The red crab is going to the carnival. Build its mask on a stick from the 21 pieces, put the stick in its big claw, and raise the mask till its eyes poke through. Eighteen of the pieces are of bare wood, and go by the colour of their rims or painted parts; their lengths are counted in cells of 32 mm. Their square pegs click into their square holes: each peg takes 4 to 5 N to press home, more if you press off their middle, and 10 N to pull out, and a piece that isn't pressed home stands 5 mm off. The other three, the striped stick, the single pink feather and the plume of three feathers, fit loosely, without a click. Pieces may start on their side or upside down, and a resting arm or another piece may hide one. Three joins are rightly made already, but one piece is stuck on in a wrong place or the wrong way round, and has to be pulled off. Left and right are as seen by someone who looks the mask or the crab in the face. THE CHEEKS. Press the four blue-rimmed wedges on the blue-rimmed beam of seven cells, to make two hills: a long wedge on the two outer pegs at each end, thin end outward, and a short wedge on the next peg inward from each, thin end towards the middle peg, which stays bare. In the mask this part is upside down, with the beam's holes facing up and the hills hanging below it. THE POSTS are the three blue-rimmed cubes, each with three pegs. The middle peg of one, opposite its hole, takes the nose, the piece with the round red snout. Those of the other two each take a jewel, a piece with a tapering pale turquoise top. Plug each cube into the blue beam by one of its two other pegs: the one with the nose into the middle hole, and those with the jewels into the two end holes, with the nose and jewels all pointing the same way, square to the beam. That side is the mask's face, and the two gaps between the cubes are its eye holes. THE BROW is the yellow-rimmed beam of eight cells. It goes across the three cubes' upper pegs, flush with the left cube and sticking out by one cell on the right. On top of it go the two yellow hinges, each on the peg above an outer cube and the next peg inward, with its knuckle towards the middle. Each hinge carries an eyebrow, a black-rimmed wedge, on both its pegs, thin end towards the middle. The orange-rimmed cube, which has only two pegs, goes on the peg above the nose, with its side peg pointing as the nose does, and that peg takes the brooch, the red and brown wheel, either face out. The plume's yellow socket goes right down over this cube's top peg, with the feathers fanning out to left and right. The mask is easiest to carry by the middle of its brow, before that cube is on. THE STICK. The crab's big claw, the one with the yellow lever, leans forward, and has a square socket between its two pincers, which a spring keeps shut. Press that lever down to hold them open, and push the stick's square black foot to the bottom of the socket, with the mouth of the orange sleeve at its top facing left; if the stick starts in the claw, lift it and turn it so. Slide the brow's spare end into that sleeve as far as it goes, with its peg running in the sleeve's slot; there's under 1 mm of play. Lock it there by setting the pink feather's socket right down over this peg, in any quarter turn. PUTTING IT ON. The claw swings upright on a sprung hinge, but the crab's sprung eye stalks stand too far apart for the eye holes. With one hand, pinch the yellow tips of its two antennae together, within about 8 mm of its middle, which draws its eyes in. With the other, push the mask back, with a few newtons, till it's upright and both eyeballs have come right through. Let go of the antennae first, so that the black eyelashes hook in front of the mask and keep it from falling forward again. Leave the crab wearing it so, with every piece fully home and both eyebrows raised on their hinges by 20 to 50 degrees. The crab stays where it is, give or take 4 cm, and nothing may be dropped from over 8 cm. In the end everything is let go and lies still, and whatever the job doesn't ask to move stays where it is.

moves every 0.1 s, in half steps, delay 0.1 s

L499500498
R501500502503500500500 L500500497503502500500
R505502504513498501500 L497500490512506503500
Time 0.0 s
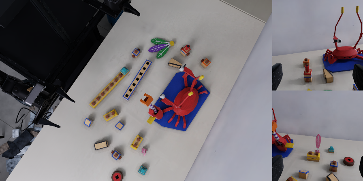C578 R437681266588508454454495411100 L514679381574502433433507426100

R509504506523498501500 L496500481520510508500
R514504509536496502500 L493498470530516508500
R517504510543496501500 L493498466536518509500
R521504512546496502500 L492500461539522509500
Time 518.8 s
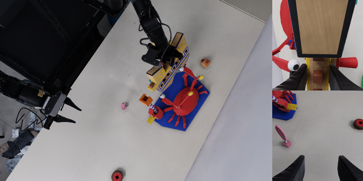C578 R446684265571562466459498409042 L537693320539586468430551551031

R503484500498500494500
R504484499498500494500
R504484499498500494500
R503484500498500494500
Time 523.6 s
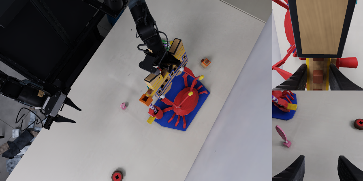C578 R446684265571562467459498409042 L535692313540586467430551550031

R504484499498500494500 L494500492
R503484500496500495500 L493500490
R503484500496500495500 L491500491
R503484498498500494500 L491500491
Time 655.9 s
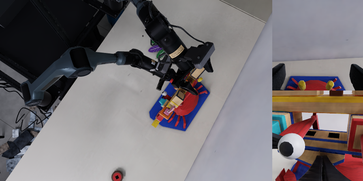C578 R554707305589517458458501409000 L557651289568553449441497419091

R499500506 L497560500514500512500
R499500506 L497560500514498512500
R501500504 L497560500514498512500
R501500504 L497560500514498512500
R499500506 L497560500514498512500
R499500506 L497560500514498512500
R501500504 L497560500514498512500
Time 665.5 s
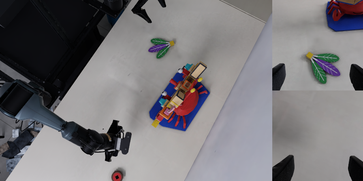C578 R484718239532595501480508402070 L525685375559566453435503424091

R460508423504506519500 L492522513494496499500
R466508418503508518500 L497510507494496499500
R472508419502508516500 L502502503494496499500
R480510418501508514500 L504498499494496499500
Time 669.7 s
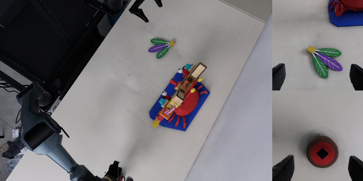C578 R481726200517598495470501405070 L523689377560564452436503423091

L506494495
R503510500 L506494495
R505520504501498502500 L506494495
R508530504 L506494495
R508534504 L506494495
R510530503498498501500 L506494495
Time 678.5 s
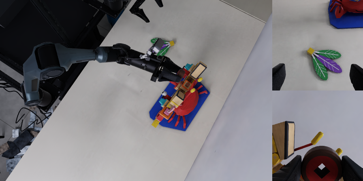C578 R542669302591495459466435432051 L523688377561563452437502423091

R484524509489514498490
R488516504489512498490
R489512498490512497490
R488514501490512497490
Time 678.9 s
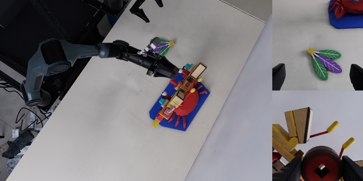C578 R540675305589494456465430438051 L523688377561563452437502423091

R490514500492512499490
R493504497493508497490
R501496492495506496490
R506494488495506494490
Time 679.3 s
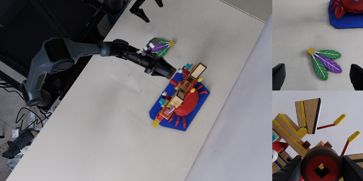C578 R538680307588495453465426442051 L523688377561563452437502423091

R507494483497506492490
R507488483497506492490
R510482480499504491490
R515478477500504490490
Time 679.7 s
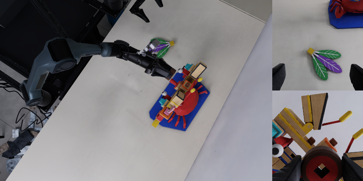C578 R538683307588495452465425444051 L523688377561563452437502423091

R514476478500504490490
R512476482499504491490
R508476484500502493490
R506474488500502493490
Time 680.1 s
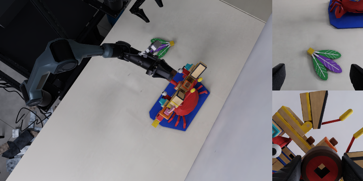C578 R540684306587494451464425444051 L523688377561563452437502423091

R505476487500502493490
R506476488500502493490
R506476488500502493490
R506474488500502493490
R505474487500502493490
R506476488500502493490
R506476488500502493490
R505476487500502493490
R505476487500502493490
R505476487500502493490
R506476488500502493490
R506476488500502493490
R505478489500502493490
R504480492500502493490
R504480492500500493490
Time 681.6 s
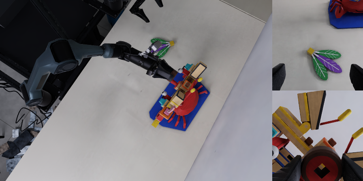C578 R540683305587494451463426444051 L523688377561563452437502423091

R504480492500500493490
R503482490500502493490
R503484490
R503484490
R503484490
R501484492
R501482492
R501484492
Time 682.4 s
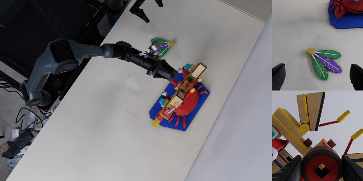C578 R540682305587493451463426444051 L523688377561563452437502423091

R503486493
R503486493
R503488493
R501488492
R500488493
R501488494
R501490494
R501488494
R501488494
R501488494
R501488494
R501488494
R501490494
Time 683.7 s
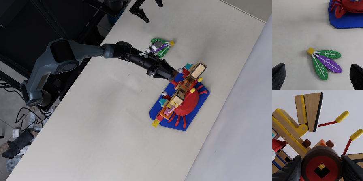C578 R540682305587492451462426445051 L523688377561563452437502423091

R500492497
R500496497
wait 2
R503498498500498500490
R508500497500498503490
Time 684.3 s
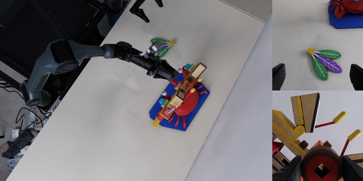C578 R540681304586491450461427445051 L523688377561563452437502423091

R513500493
R514502492
R514504495
R512510496
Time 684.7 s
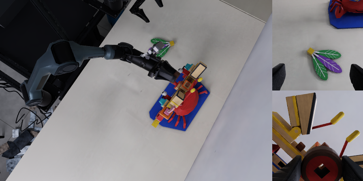C578 R542680302586491450460427444051 L523688377561563452437502423091

R513512498
R513512498
R513512498
R510510500
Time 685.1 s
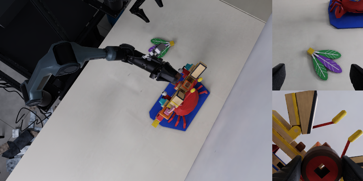C578 R544681301586491450460427444051 L523688377561563452437502423091

R508510501
R507508503
R505506504
R505506504
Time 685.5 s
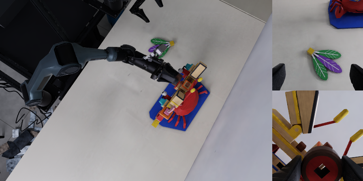C578 R544681301586491450460427444051 L523688377561563452437502423091

R504506505
R502506503
R502506503
R502506503
R502506503
R502508503
R502506503
R501504502
R501504502
hold
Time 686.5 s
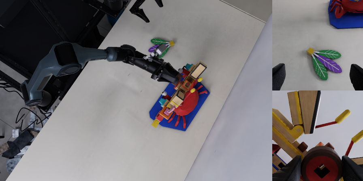C578 R544682301587492451461427444051 L523688377561563452437502423091

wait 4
R500500497500502497490
R500498493
R500498493
R500496493501502494490
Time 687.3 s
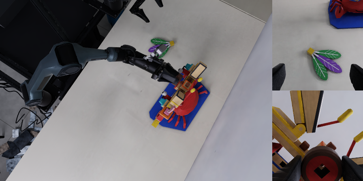C578 R545682301587492451462426445051 L523688377561563452437502423091

R498496494
R499496496
R498494497
R498494497
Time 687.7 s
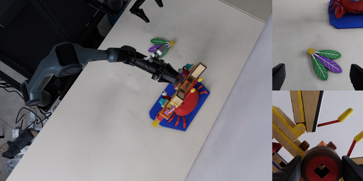C578 R545683301587492451461426445051 L523688377561563452437502423091

R496492495
R496492495
R498494497
R498492497
R496492495
R496494495
R498492497
R496492495
R496492495
R498494497
R496492495
R496492495
R496492495
R498492497
R498492497
R498494497
R498494497
R498494497
R499496498
R498496497
R498494497
R499494498
R499496498
R499496498
R499496498
R499494498
R498494497
R499496498
hold
R499496498
R499496498
hold
R499496498
R502500499500500500490
R506504501500500503490
R506504501
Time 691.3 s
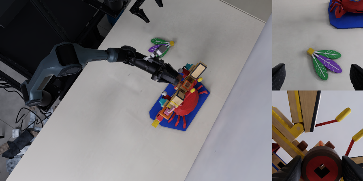C578 R545682300586491450460427445051 L523688377561563452437502423091

R506504501
R506506501
R503506500
R503508500
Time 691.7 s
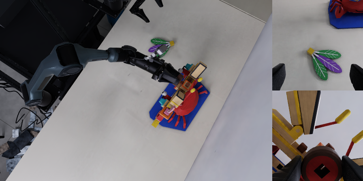C578 R545682300586490450460427445051 L523688377561563452437502423091

R503508500
R503508500
R503508500
R504508499
R504508499
R508506497
R508504494
R508504494
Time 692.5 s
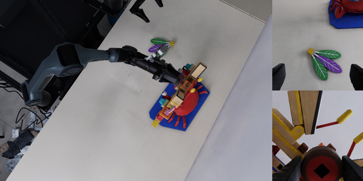C578 R546682300586490451460426445051 L523688377561563452437502423091

R510506490
R510506490
R509506489
R507506490
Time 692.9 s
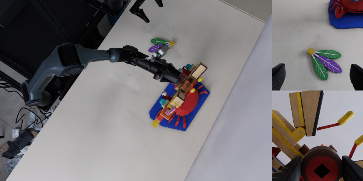C578 R547682301587490451460426445051 L523688377561563452437502423091

R506506488
R506506488
R506506488
R506506488
R506506488
R505506487
R505506487
R505506487
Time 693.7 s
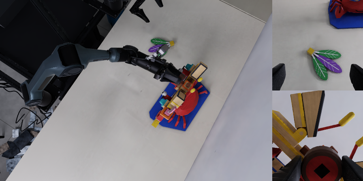C578 R547682301587491451461426445051 L523688377561563452437502423091

R505506487
R505506487
R505506487
R505506487
R501504492
R500502497500500500490
R497502500
R491502501
R479498505501502502490
R469494508504502502490
R458490518
R457482529
R465480530
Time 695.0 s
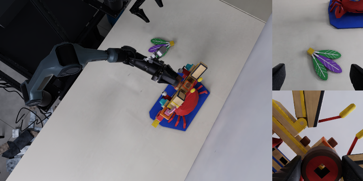C578 R543684300586494450463425445051 L523688377561563452437502423091

R469482529
R471484525
R476484518
R481484514
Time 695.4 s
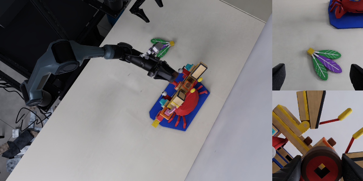C578 R540683304587494450463425445051 L523688377561563452437502423091

R485484511
R487484509
R487484509
R487484509
R487484509
R490486510
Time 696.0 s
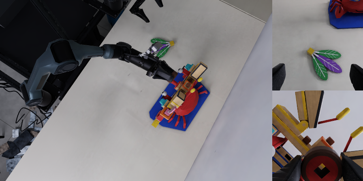C578 R539682304586493450462426445051 L523688377561563452437502423091

R493492507
R496498505
hold
R502500499
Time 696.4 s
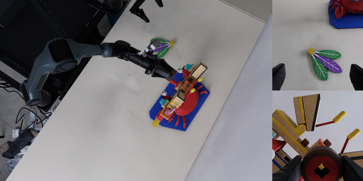C578 R539681305586492450461426444051 L523688377561563452437502423091

R505500496
R510500493
R513500488
R516500488
R517502490
R517506493
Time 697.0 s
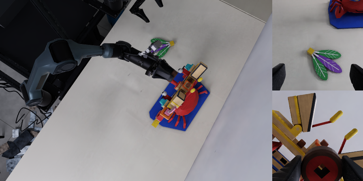C578 R539680303586491449460427444051 L523688377561563452437502423091

R515510497
R513512501
R510514503
R510514503
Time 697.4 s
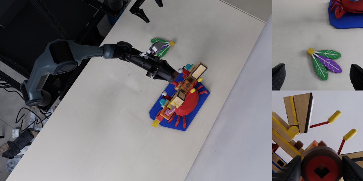C578 R540679302585491449459428444051 L523688377561563452437502423091

R510514503
R510514503
R510514503
R510514503
R508510504
R506506501
hold
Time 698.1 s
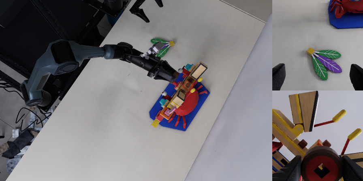C578 R541681303586492450461427444051 L523688377561563452437502423091

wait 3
R504498499
R509496499497500502490
R513498493
R514502492
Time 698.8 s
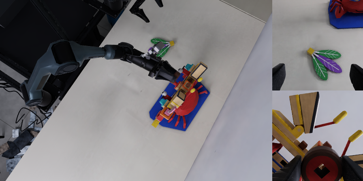C578 R542681303586492450461426445051 L523688377561563452437502423091

R510504493
R508506494
R508504494
R506504495
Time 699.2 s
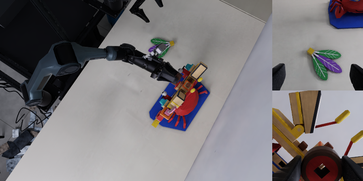C578 R544681301586492450462426445051 L523688377561563452437502423091

R506502495
R503502498
hold
hold
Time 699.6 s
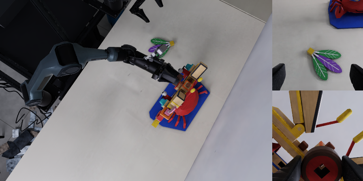C578 R545682301586492450462426445051 L523688377561563452437502423091

hold
R503500500503500498490
R503500498
R505502496
R506502495
R505500496
hold
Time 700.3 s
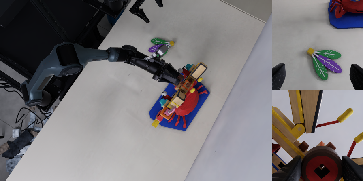C578 R546682300586492450461426445051 L523688377561563452437502423091

hold
hold
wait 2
R502500499
R503500498
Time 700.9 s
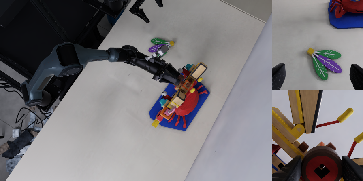C578 R546682300586492450461427444051 L523688377561563452437502423091

R504500495
R505502494
R507502493
R509502491
R510502490
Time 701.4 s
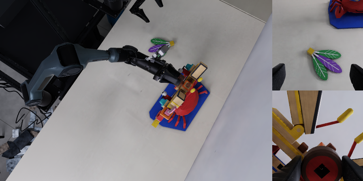C578 R546682300586492450461427444051 L523688377561563452437502423091

R512502489
R510502490
R506502495
R503502498
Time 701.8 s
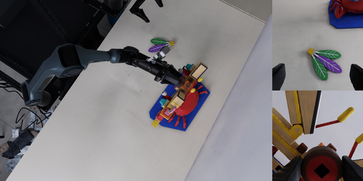C578 R548682299586492450461427444051 L523688377561563452437502423091

R503502498
R503502498
R503502498
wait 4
R506502491
R508502484500502500490
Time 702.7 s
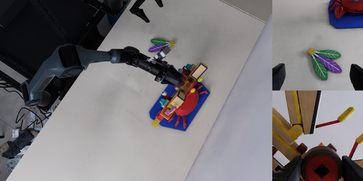C578 R548682298586492450461427444051 L523688377561563452437502423091

R511502477
R511502475500504500490
R514502468
R515502462
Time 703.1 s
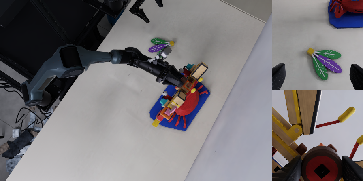C578 R549682298586492450461427444051 L523688377561563452437502423091

R512502462
R507504465
R505504467501506502490
R504504468502508503490
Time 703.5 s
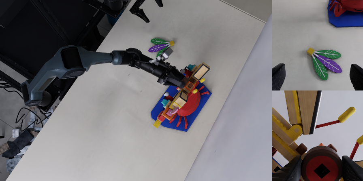C578 R550682297587492451461427444051 L523688377561563452437502423091

R502502469501508502490
R501502467499508498490
R495502476499506498490
R493502483500504500490
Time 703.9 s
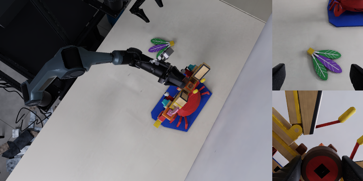C578 R551682297586492450461427444051 L523688377561563452437502423091

R492502489
R490502493
R488502497500502500490
R486502501
R483502507
R485502506
R485502506
R484502504
R484502504
R486502505
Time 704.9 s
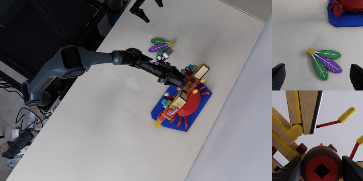C578 R550682297587492451461426444051 L523688377561563452437502423091

R486502505
R486502505
R485502503
R485502503
R486502505
R485502503
R485502503
R486502505
R486502505
R490502503
R491502501500500500490 L500502500503502500500
R494502502 L503508498512508499500
R497502500 L504512495520512498500
R496500501500502500514 L505518494529520496500
R496500501500502500513 L506522495536524496500
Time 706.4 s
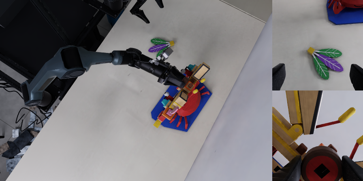C578 R551682297587492451462426444052 L524690376559566454433509426091

R494502502500502500510 L506526495541526495500
R492500503 L504526495544528496500
R484502509 L508526497543528494500
R475504513 L508526497541528495500
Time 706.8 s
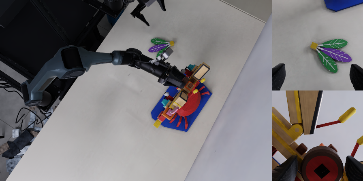C578 R551682297587492451462426444062 L526694375554574461424524440091

R456502522503500500500 L508526497543528494500
R441494525 L508524497543530494500
R428476510506498498500 L510522497543528494460
R420454496508496497500 L510522497541530492460
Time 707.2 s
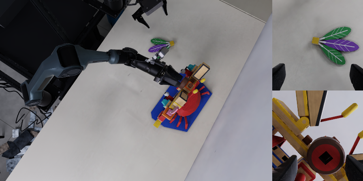C578 R544685300588496453466425444062 L527698373551581470417538460077

R417440481512494496500 L510522497540528494463
R422434470512492496500 L509520499535526494482
R433444472513492498500 L507516500531522495494
R432454467514492499500 L507514500528520495500
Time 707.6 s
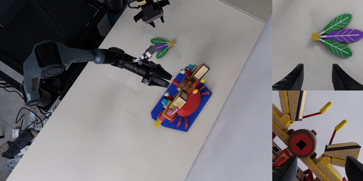C578 R534677297590498456468428439062 L529701372549584478413545478040

R427460466516490501500 L507514500528520495500
R428466468516490501500 L507514500528520495500
R425466468519488499500 L507516500531522495500
R422468470523486498500 L508516501531522495500
